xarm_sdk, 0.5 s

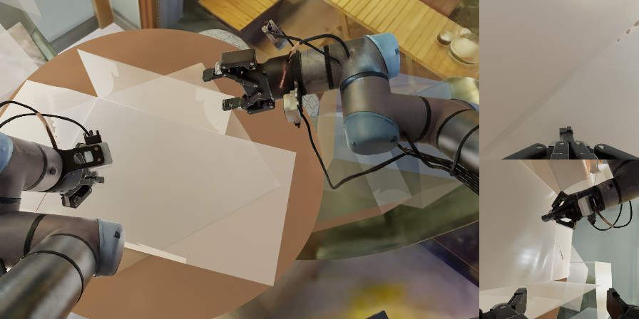R 579 -137 231, 36 79 -50, 21 45 86, 87. L 551 116 44, 19 -37 -91, 82 -46 35, 0. Camera 217 52 751, 36 -31 -88, -36 -91 18
right.set_servo_cartesian([578.8, -137.4, 230.6, 120.1, -0.2, 155.3])
right.set_gripper_position(847)
left.set_servo_cartesian([550.6, 116.2, 43.6, 159.0, 12.4, 56.1])
left.set_gripper_position(5)

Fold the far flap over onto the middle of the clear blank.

right.set_servo_cartesian([612.5, -161.0, 234.7, 120.1, -0.1, 155.3])
right.set_gripper_position(850)
left.set_servo_cartesian([549.3, 117.7, 41.6, 159.3, 12.4, 56.2])
left.set_gripper_position(0)
